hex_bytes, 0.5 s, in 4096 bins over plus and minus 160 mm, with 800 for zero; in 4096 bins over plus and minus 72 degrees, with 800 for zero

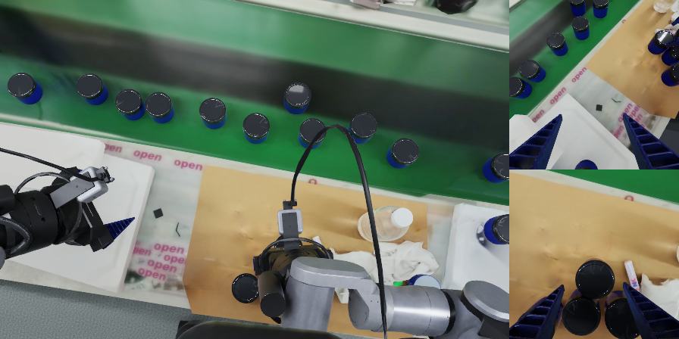R 69 944 35, -4 93 35, 100 1 9, 81. L -242 826 120, 55 77 32, 50 0 -87, 81. Camera 1023, 0 98 21, 100 0 0

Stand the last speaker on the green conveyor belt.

79B7FF9D78008008003EE80080080080080080034B
